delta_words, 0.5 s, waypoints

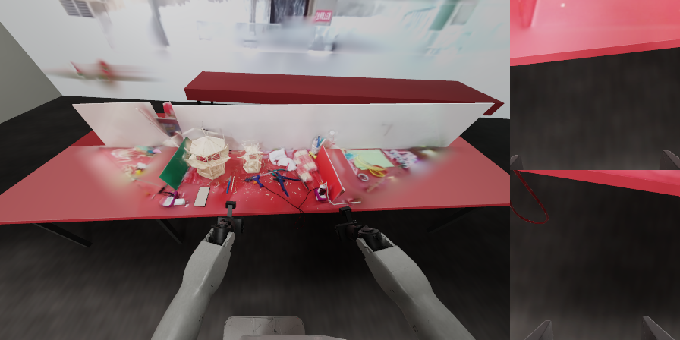R 410 746 326, 3 82 57, 98 -14 15, 46. L -103 736 353, 6 79 61, 100 -1 -8, 69. Base. Camera 904, 0 73 68, 100 0 0

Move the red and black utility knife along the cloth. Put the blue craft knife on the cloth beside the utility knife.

R right 0 tipaway 0 open 1 L right 0 tipaway 0 open 1 B525501503
